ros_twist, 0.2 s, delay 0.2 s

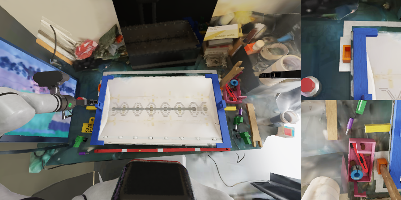R 414 -447 297, 48 -1 -88, 3 100 0, 52. L 339 327 203, 34 0 -94, 0 -100 0, 53. Camera 146 -4 750, 35 6 -94, 2 -100 -6

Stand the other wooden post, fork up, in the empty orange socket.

right_twist: {linear: {x: -0.079, y: -0.111, z: -0.147}, angular: {x: 0.02, y: 0.37, z: -0.03}}
right_gripper: {position: 0.052}
left_twist: {linear: {x: 0.000, y: 0.000, z: 0.000}, angular: {x: 0.00, y: 0.00, z: 0.00}}
left_gripper: {position: 0.053}
